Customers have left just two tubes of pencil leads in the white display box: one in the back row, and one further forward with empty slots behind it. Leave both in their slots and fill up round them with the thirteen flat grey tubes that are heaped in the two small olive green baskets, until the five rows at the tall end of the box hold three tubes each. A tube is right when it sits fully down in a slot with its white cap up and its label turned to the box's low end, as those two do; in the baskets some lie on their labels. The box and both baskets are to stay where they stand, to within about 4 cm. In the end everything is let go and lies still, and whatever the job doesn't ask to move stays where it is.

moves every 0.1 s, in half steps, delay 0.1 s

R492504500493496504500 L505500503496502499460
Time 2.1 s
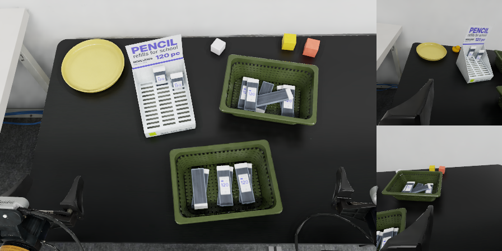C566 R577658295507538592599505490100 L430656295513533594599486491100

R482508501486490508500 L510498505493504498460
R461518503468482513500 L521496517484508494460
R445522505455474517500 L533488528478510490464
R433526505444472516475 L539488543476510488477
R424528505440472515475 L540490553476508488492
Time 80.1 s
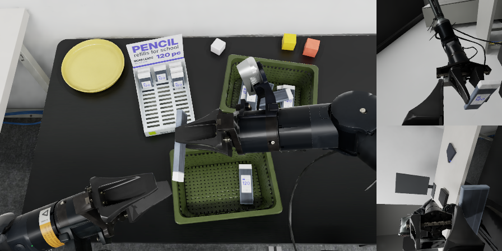C566 R491616297404526505527595518031 L487612278594482529514598516075

R506462484499498511490 L508496514
R506468484503498510490 L506496513
R506468484505496509490 L505496511
R506468484506496507490 L505496509
R504474486506496507490 L503498510
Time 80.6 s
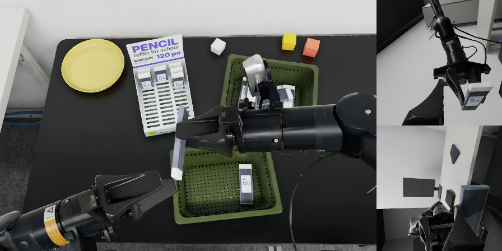C566 R492613296403522506522597510031 L488612278594482529514598516075

R502480493506498505490 L502498508
R499488498 L502498506
R500492500 L501498504
R499494502
R499496502
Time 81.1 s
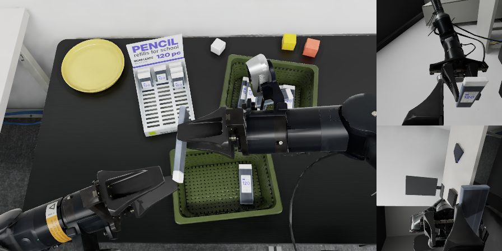C566 R492611295402520505520597512031 L489611280594482530514598515075

hold
hold
hold
hold
L502500501500500500472
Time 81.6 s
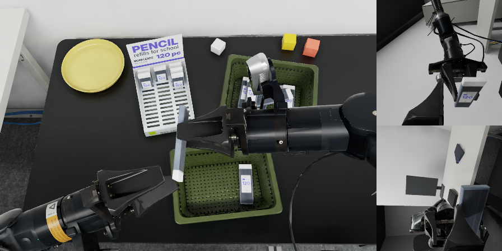C566 R492610295402519505520597513031 L489611280594482530514598515075

L505500503499498498472
L510502507499498498485
L516502512501496498500
L517504514
L513502511503494497500
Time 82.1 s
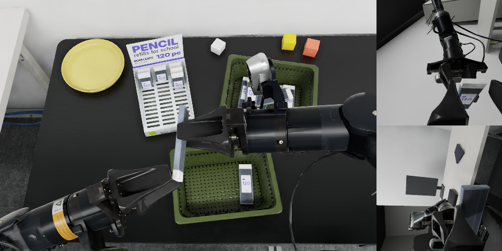C566 R492610295402519506520597513031 L491612281593481531515598515047

L508500506
L505498503
L500500500502500499475
L499500498502502499475
L499500496502502499488
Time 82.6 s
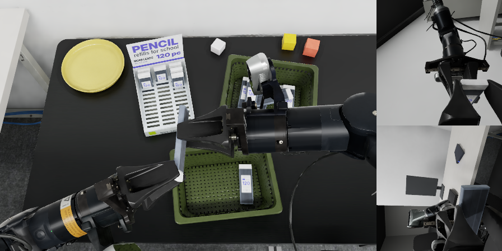C566 R492610295402519506520597513031 L492612283592480534516597516033

L500500494500502500492
L501500496500502500492
L499500496500502500492
hold
L501500496
R501500498498500499515
R502500499498500499515
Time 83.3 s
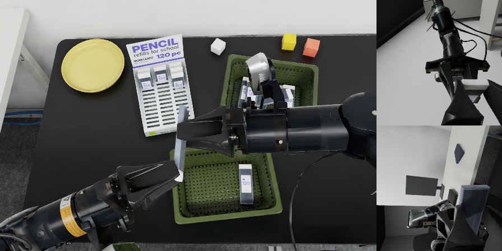C566 R492610295402519506520597513033 L492612283592480533516598516031

R500500500500500500510
hold
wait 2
R510500499 L501500502498498499490
R521498502 L500500506
R553498512501508496500 L498512536477488492490
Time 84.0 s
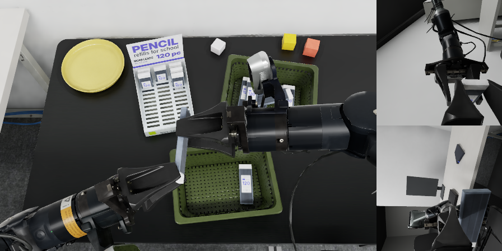C566 R493610296402519506520597512045 L492612282592480532516598515031

R581498520500512494500 L495522562458478485490
R592536517488518474500 L489544599435464477490
R593576511478520459500 L482560626421452473490
R572626498464520440529 L478572642418442469490
R556658492458520427529 L475576645420436467490
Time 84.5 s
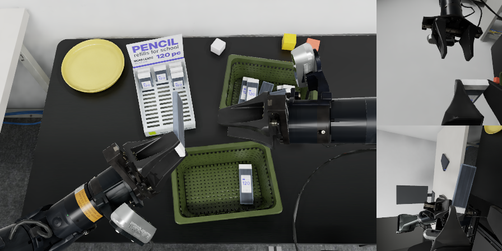C566 R509615301407534515535594505052 L492621298582487556527595483031

R547674489462518419515 L473570645429430464490
R544678494467520416500 L470566642435424461490
R544680500478516415500 L470566634442420458490
R542680502488514416500 L469568625447418455490
R543676504500506419500 L469568617453416451490
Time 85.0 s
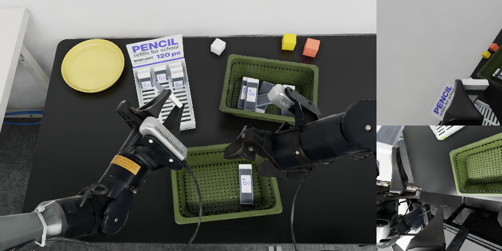C566 R518649297442581507579558482074 L487638327542510590562570464031

R541672505508500421500 L469570609456416450490
R537662504516490427500 L472570600461416445490
R530654504520484434500 L473574595467416443490
R520616503518482455500 L475574588472428448490
R511582501515486471500 L476574582478440454490
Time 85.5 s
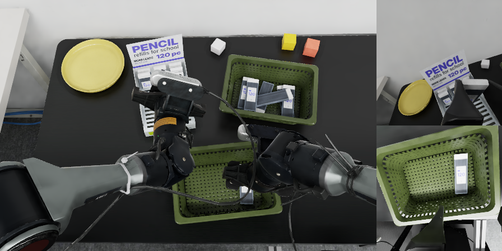C566 R525683296493599511599508489074 L483654349493532594594534496031

R504542499509490487500 L481564572487462470490
R502522499505496494500 L487558564493478481490
R501510498 L491548557495492491490
R501508496 L496542551496498495490
R501508496 L497534547
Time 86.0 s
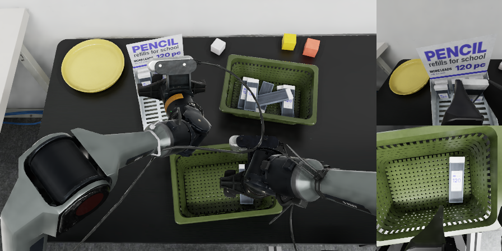C566 R526689296501599515600499494074 L479667362476542588596520517031

R501508496 L500526544
R501506498 L500518537
R501504498 L501514531
L502506522
L505500517
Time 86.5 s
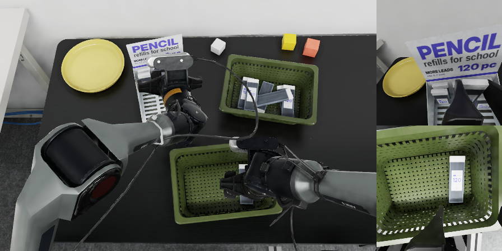C566 R527690296501599515600500495074 L478674368475543587596520518031

L506496513
L505494511
L505494511
L505494511
L504496507
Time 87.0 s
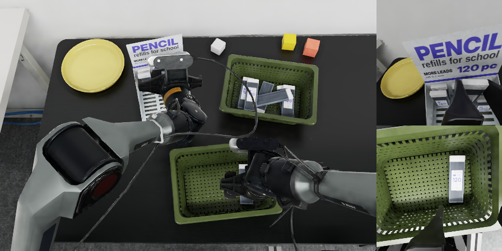C566 R527690296501599515600500495074 L478674369476543587597519517031

L503498503
hold
hold
hold
hold
R500512506502500499474 L499502502
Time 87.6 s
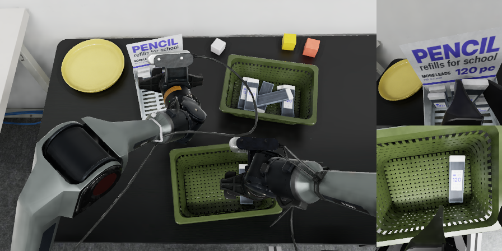C566 R527690296501599515600499495074 L478674370477543588597519516031

R497524511502498499474 L497504503
R496550516504498499487 L493510504
R495570518 L491514507
R497574511 L491518507499498498490
R499566504500498500500 L491520505
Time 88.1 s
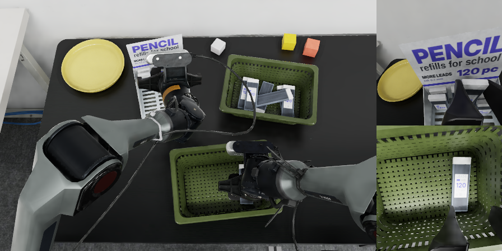C566 R526699298503599517600498496049 L477675371477542588597518517031

R500548500 L493516504
R502534499 L495512504
R500524500 L499510502
R500520500 L501508502
R499518502 L502508501501500498490
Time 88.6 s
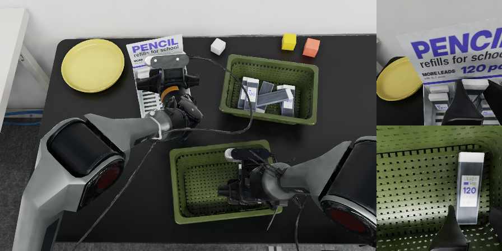C566 R526709298503599516600498497049 L476678372477543587597518517031

R497516503 L503508503
R497512503 L503508503503500495490
R495506506501502502500 L505506503
R493502506 L502502501503500495490
R493500506 L502502499
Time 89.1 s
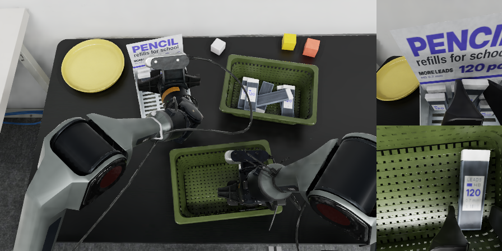C566 R526712298503599516600498497049 L477679373478542588597515517031

R495500506
R495500506 L499504498
R495500506 L499508498
R495500504 L498510499
R495500504 L498512499
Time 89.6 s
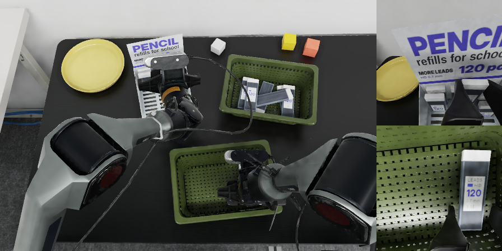C566 R526712298502599516600498497049 L477679373478541588598514517032

R497500503 L497512497
L497508497
L497506497
L497506497
L497506497
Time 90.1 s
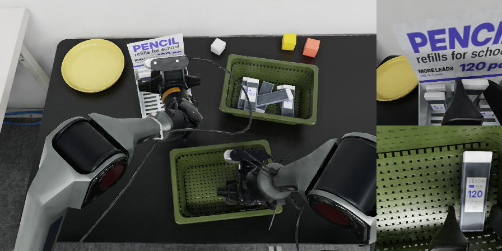C566 R526712298502599517600498497049 L477680373479541589598513517032

L497504497
L498502499
hold
hold
hold
R500500500501500502473 L498500501499500498490
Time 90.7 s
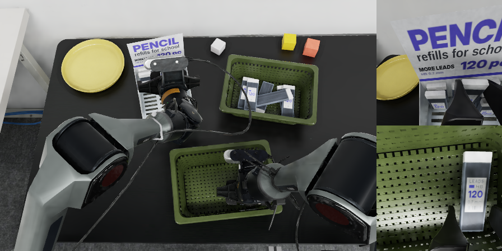C566 R526712298502599517600498497049 L477680373479542588598513517032

R500500500501500502473 L496500501499500496490
R502500499500500500487 L492502500499500490490
R504498499499500498491 L488500501499500484490
R504496499499500498491 L485502500501500481490
R504492501499500498491 L487504499501500481490
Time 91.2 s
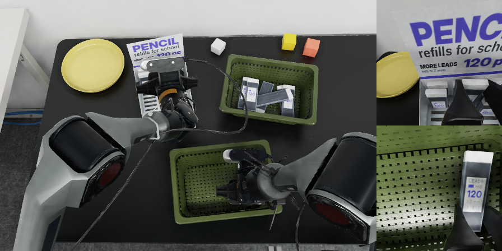C566 R525712298501599517600500497032 L476682373481544588598509517031

R502468506502500499490 L492506500502500485490
R501444510504502499490 L496506499501500489490
R503410510 L498500501503500495514
R502388508 L500498500501500498508
R504372505503496497490 L501492498
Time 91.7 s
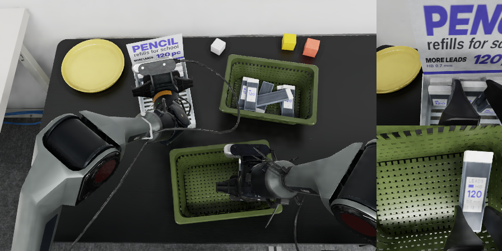C566 R525703299501598518600500496032 L474683372484545588599501517038

R505364503505490494490 L502488493
R515370531520476482490 L506468477501500496500
R525376557533464472490 L512448463500502494500
R531390593550452456490 L529424450499508475500
R533398615562446449490 L548410442498516457500
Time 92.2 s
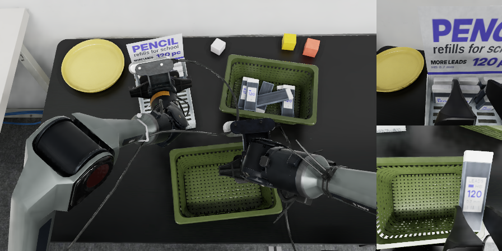C566 R526680304505596527600493505032 L473680370484545588598500517039

R531400629568446441490 L569406445491524432500
R527398636572448438490 L583408449484532415500
R521398631570456438490 L596406450472536410537
R516404622566462439490 L596406450464536411537
R511424590549474455490 L596402443453534424522
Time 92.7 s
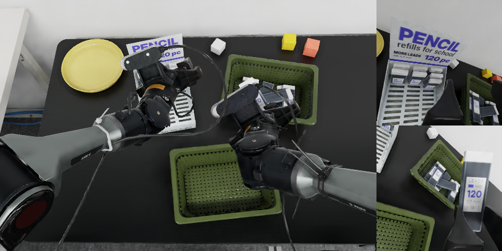C566 R532661332520565573577443529032 L489660359526551582587451503062

R509442562535484469490 L595396441445532433500
R507464531520494484490 L594394442445528453500
R506478515510500493490 L586398444439522468500
R508486506508502498490 L575432464449512488500
R507486504506504500490 L570466482460506499500
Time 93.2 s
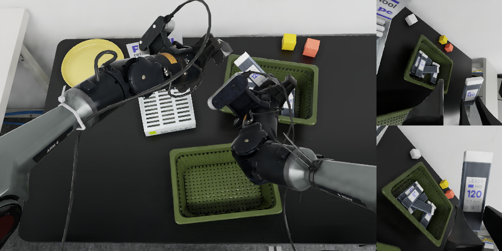C566 R532654341521548585563427526032 L508640349561559553563424513075

R507488504506504500490 L562514505474500503500
R507488504 L562542513484500503500
R507490502 L546536514494500500500
R504492501 L532520510
R502496501 L520498505
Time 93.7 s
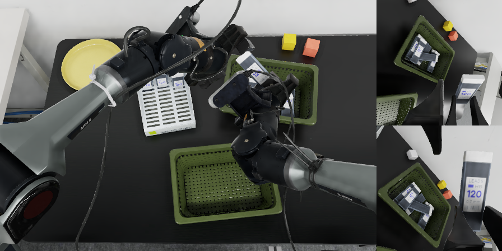C566 R533653342522547586563426524032 L518644350559568543565428525075

L516486504
L513484502
L513484502
L513484501
L511488501
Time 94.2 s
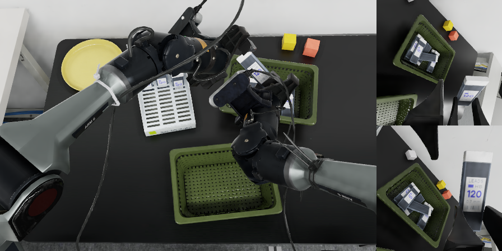C566 R533652342522546586563426523032 L519645351560568543564428525075

L506494500
hold
hold
hold
hold
L502504501499502502472
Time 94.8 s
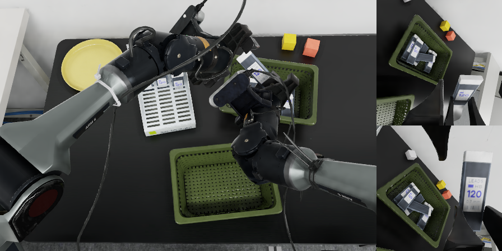C566 R533652342522546586563426523032 L520643351561566544564426524075

L505504503499502502472
L508510506499504504485
L510516505500504506500
L509518504498504507500
L506516500498504507500
